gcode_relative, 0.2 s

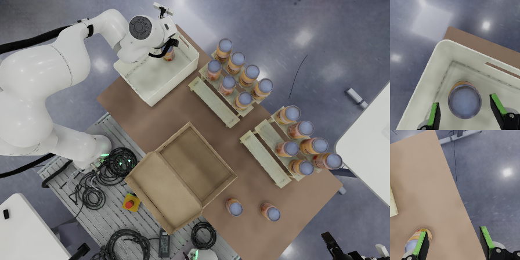R 459 -556 251, 28 -9 -96, -30 -96 0, 76. L 601 483 134, 35 22 -91, 52 -85 0, 76. Camera 323 12 1033, 10 9 -99, 72 -70 1

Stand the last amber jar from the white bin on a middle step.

T1 G91 G1 X0.0 Y0.0 Z0.0 A0.0 B0.0 C0.0 S75.8
T2 G91 G1 X0.2 Y-0.4 Z-16.2 A-0.1 B-0.7 C0.0 S75.7
